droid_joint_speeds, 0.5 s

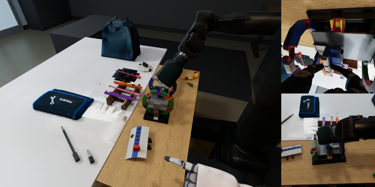R joints -82 -25 79 -8 -42 -4 45, 440 23 122, 52 -25 -82, 5 96 -27, 10, tips 10 95 175, 10 127 185, -6 89 119, -24 94 123, -44 99 121. L joints 24 69 -25 -36 6 21 62, 299 365 148, 79 -36 -49, 60 39 69, 78, tips -14 82 177, -13 179 178, 3 103 116, 23 104 115, 41 111 118. Camera 312 608 570, 28 -72 -63, -93 -36 0

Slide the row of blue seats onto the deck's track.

[0.02, 0.01, 0.02, 0.02, -0.03, 0.00, -0.02, 1.00, 0.000, 0.000, 0.000, 0.000, 0.000, 0.000, 0.000, 0.000, 0.000, 0.000, 0.000, 0.000, 0.000, 0.000, 0.000, 0.00, 0.00, 0.00, 0.00, 0.00, 0.00, 0.00, 0.07, 0.000, 0.000, 0.000, 0.000, 0.000, 0.000, 0.000, 0.000, 0.000, 0.000, 0.000, 0.000, 0.000, 0.000, 0.000]
